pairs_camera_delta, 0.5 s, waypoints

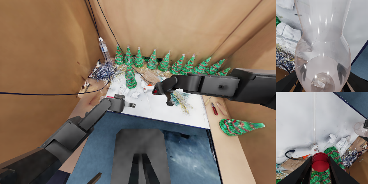R 114 3 507, -44 32 84, -88 5 -48, 32. L -141 73 560, -25 4 97, -16 98 -9, 59. Base. Camera 589, 0 -50 -87

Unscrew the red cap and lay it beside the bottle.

R: position x=+11 y=+26 z=+29 rotation rx=-4.0 ry=+8.8 rz=+1.0 grip=-5 | L: position x=+13 y=+11 z=+18 rotation rx=-3.7 ry=-1.4 rz=+0.4 grip=-6 | base forward=+0 left=+0 turn_left=+0.0
